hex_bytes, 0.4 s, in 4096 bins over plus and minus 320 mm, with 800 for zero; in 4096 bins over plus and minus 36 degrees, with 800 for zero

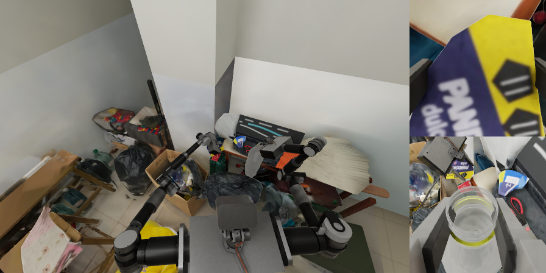R 289 796 580, -45 66 59, 79 0 61, 24. L 82 1105 790, 49 83 27, 19 20 -96, 63. Camera 1476, -2 77 63, 100 3 0

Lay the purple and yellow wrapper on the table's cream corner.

800800800800800800C669FD7FE7F77CE924A8E497
